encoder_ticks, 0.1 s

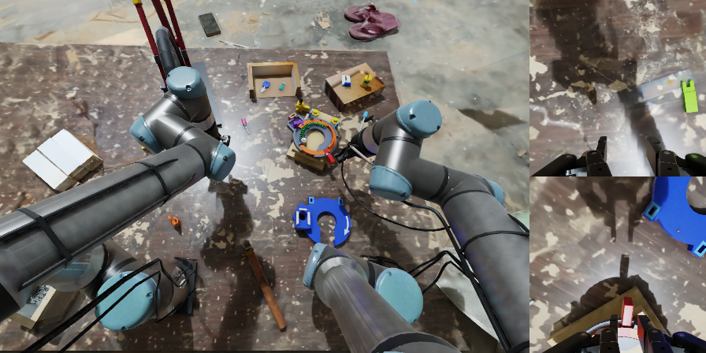R joints 69 -106 138 -131 -78 -51, 400 -258 139, 22 14 -97, -51 86 0, 24. L joints 56 -87 123 -125 -91 -29, 432 171 102, -3 0 -100, 9 100 0, 45. Camera 82 12 780, 36 -3 -93, -1 -100 2
2834,838,3616,557,1158,1472,24,2688,1059,3447,627,1015,1720,45

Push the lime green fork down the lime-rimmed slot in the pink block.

2834,838,3616,557,1158,1472,24,2778,972,3565,584,1021,1746,46
